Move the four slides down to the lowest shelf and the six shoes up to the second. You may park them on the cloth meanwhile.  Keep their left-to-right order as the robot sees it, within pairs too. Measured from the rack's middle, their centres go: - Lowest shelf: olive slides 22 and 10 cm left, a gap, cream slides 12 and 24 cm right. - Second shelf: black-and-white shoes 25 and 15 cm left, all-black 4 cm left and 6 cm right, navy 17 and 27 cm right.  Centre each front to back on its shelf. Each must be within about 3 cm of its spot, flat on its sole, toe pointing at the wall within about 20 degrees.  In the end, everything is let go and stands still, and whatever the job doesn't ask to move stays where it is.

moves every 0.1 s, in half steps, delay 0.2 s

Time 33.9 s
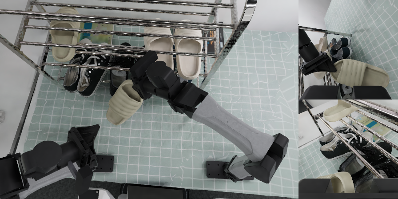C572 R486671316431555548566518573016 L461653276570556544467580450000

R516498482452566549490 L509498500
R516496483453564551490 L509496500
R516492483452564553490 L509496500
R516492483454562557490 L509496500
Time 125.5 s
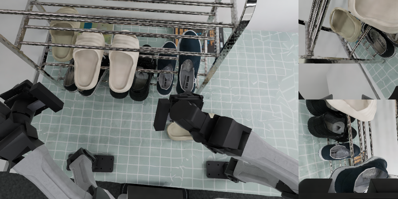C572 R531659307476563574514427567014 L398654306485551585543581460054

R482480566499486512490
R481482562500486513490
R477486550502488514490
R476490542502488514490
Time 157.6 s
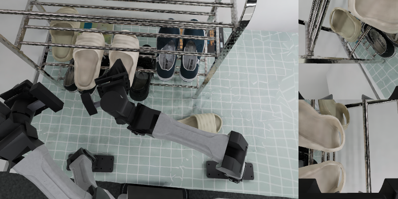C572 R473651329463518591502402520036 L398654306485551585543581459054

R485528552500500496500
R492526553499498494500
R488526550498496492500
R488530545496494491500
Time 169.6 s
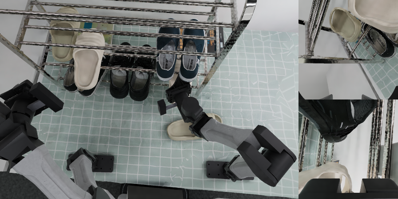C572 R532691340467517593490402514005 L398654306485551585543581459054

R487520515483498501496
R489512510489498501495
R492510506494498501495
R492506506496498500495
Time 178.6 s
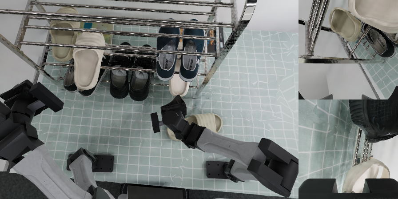C572 R531708318481551584487414549010 L398654306485551585543581459054

R536520450481504493525 L582544495486518498500
R552518431472504493500 L619550495487530500500
R579476428461512512500 L650538504495546503500
R598436432453518531500 L656526513503552505500
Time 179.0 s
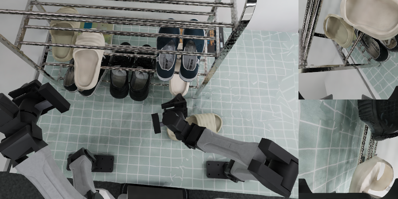C572 R534710316485556582486417554049 L407657308493553584538580453054

R619410433452530549500 L661536517501552502500
R630396434454540557500 L661544522500552500500
R631394425461548563500 L658556521497542499500
R629398417467554566500 L655568524493534499500
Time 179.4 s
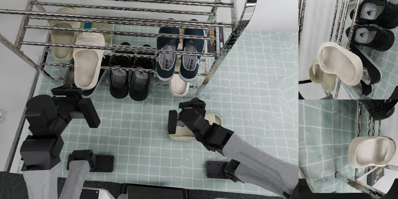C572 R550699309484566573507427568049 L438662309526554580514580441054

R628400415479564568500 L649576520491524500500
R624396417490572567500 L640578516491516500500
R610398424500574562500 L600554506496510500500
R601400433509574556500 L567528502499506498500
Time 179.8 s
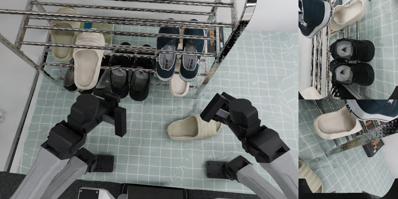C572 R574679302488567574554442561049 L467676309546562563492574433054

R571426453511556537500 L529500504506498495500
R549450472510538522500 L512492507506496495500
R515476484505516511500 L505496506505496496500
R499486485505504506500 L503498505503496496500
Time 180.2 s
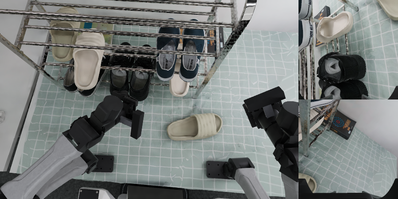C572 R593664296505560580585456528049 L478682308549566557486571431054

R494486487504500505500 L503500505503496496500
R495484489506500504500 L501500506503496496500
R495484489506500504500 L503500505
R495484489506500504500 L502502504
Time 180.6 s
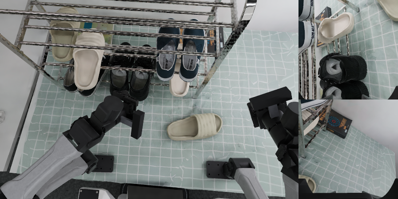C572 R595663295507560579587458524049 L478682308549565558486571431054

R495484489506500504500 L502502504
R495484489506500504500 L500502504
R496484491506500504500 L500502504
R495486494 L500502504
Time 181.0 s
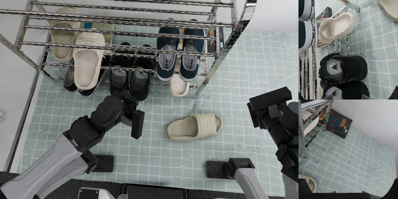C572 R595663295507561579588458524049 L478682309549565558486571431054

R497490495 L502502504
R498496496 L502502504
R498496496
R498496496
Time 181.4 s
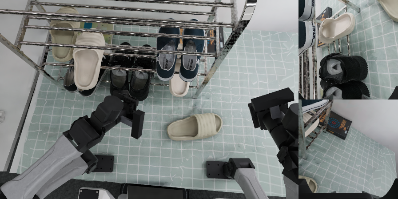C572 R594662295507560580588459523049 L478682309549565558487572432054

R498496496
R499496498
R499496498
R499496498
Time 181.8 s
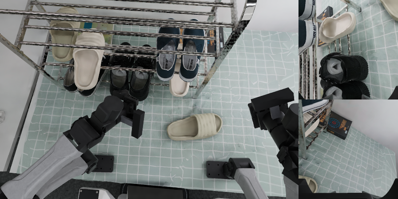C572 R594662295507560580588459523049 L478682309549564559488572432054

R499496498
R499496498
R499496498
hold
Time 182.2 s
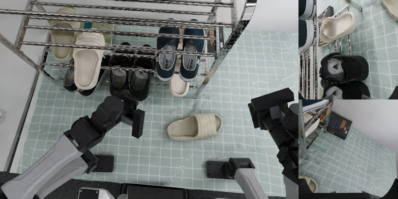C572 R594662295507560580588459523049 L478682309549564559488572432054

hold
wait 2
L507508510502498499500
L514514520
L522524534503496496500
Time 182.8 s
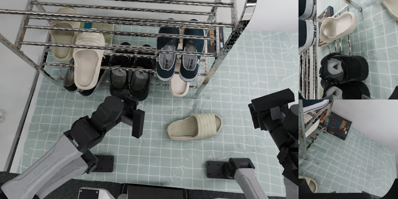C572 R594662294507559580588459523049 L478682309549564559488572432054

L529530544505494496500
L529534548505494496500
L530532550505496496500
L528526546503498496500
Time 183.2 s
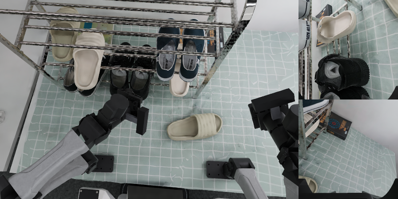C572 R594662294507559580588459523049 L482688313548564559488572431054

L526524541
L518510529503500496500
L510500517502500499500
L505494511
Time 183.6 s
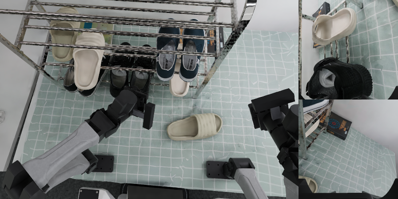C572 R594662294507559580588459523049 L486694318548565559488572431054

L502492510
L502492510502500499493
L502492510502500499493
L502492510502500499487
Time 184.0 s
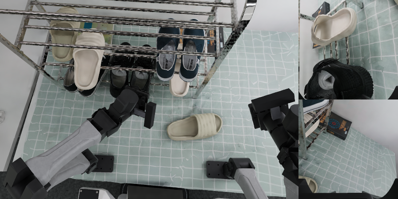C572 R594662294507559580588459523049 L487695318548565559488572431051

L502492510502500499487
L502492510502500499487
L501494506500500500487
L500494504500500500493
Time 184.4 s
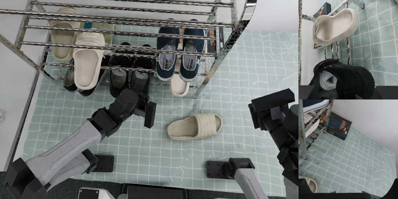C572 R594662294507559581588459523049 L487694319548564560489572432029

L497496504498500501488
L497494504498500501493
L497494504498500501489
L498486510504498498493
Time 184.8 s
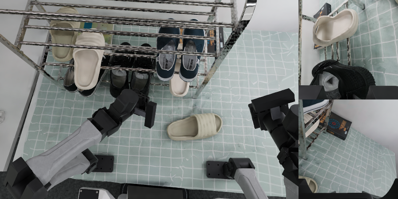C572 R594662294507559581588459523049 L488695319548565559489571431015

L498484510504498498495
L498484510504498498494
L498484510504498498495
L498484510504498498495
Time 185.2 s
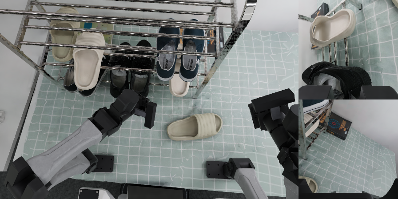C572 R594662294507559581588459523049 L488695318548565558488571430008

L498486510
L498486510
L497486508
L497486508
L497486508
L497486508
L497486508
L497488508
L499488507
L501488506
L501488506
L503488505
L503488505
L503490505
L503490505
L503490505
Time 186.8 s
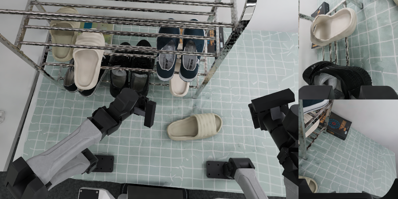C572 R594662294507559581588459523049 L487695319548566558489570430008

L503490505
L503490505
L502490504
L502490504
L502490504
L502490504
L502490504
L502490504
L502490504
L501490502498502501493
L501488497492504502493
L498488492484506503493
L498494486476508505493
L501502478475508503493
L503508470478508501493
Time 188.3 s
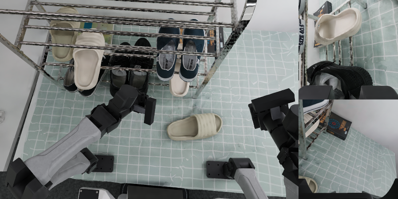C572 R594662294507559581588459523049 L487691320547566558490570429008

L507506468483508497493
L505510464486506498493
L504512461487506500493
L502516457487506500493
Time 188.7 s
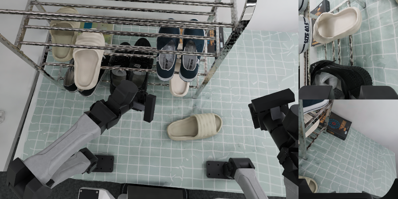C572 R594662294507559581588459523049 L486689321545570556488566426008

L499518452487506500493
L498520448487506502493
L495522443487506502493
L500500500500500500493
hold
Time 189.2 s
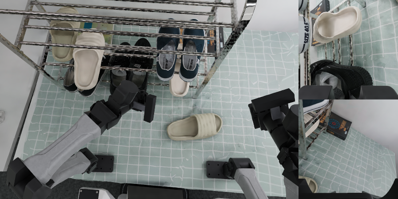C572 R594662294507559581588459523049 L486689320545570556488567427008

hold
L505500496
L503500496500502500493
L502500499
L500500500500500500493
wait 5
L502502499497502499493
L502502499495504498493
L504506498490506498493
L503512496486508498493
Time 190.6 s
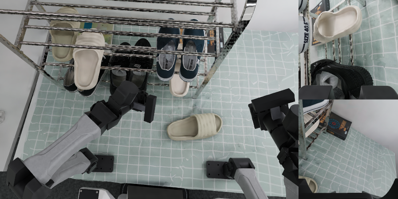C572 R594662294507559581588459523049 L485689320544570557488567427008

L500516491487506500493
L499524483487506500493
L498530477486506502493
L495532476486506502493
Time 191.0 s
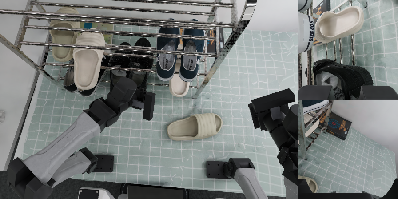C572 R594662294507559581588459523049 L485688322545570555489566426008

L495532471486504502493
L495534465486504502493
L495534461486504502493
L492536455486502502493
L490538451486502502493
L487536449486500502493
L483534450486500504493
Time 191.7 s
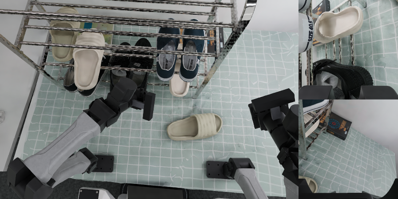C572 R594662294507559581588459523049 L485689321546570555488565425008

L483530455488498503493
L481530456491498504493
L483530455491498504493
L484530457491498504493
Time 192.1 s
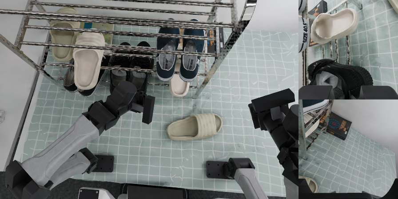C572 R594662294507559581588459523049 L485689318546571553488564424008

L484530457490498502493
L484530457490498502493
L487526464492500502493
L493522470494500501493
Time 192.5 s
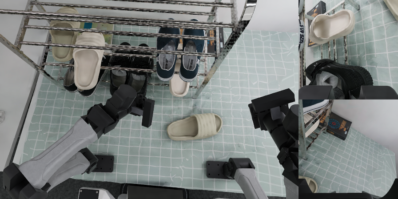C572 R594662294507559581588459523049 L485689315546571553487564424008

L493522477494500501493
L493524477494500501493
L493522477494500501493
L493524477494500501493
L493524477494500501493
L493524477494500501493
L493522477494500501493
L493524477494500501493
L493520481494500501493
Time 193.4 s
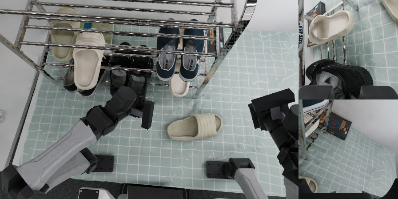C572 R594661294507559581588459523049 L484689314546571553487564424008

L493516486
L494514487
L496514486
L496514486
L494514487
L494514487
L496514486
L496514486
L494514487
L494514487
L496514486
L494514487
L494514487
L496514486
L496514486
L494514487
L499506483502498499493
L503496479506494495493
L489512443504498503493
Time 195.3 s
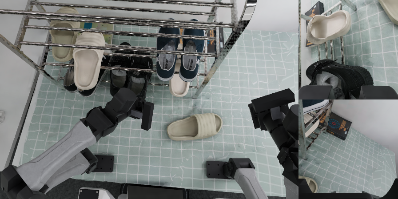C572 R594661294507559581588459523049 L484690313546572552487563424008

L472528416497504508493
L464512395492518511493
L461492388487530510493
L453474387484538512493
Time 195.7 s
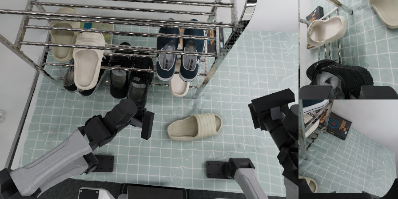C572 R594661294507559581588459523049 L484690304547570553485566426008

L449464383482546513493
L447452383481554511493
L446448382483558510493
L443440388489556510493
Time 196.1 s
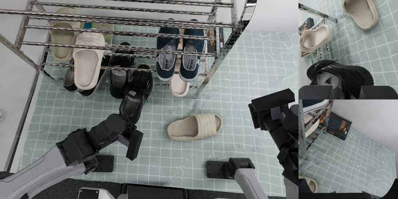C572 R594661294507559581588459523049 L477684289553574542472562427008

L438434392494556507493
L445420416503544501493
L449410440510534493493
L469416477511512490493
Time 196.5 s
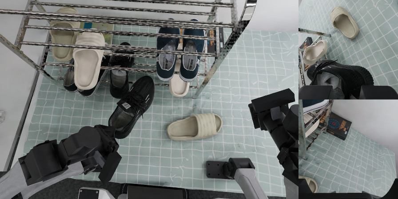C572 R594661294507559581588459523049 L469670275561573530457562435008

L486426507509492491493
L504458514505492496493
L517478516502494499493
L518498509
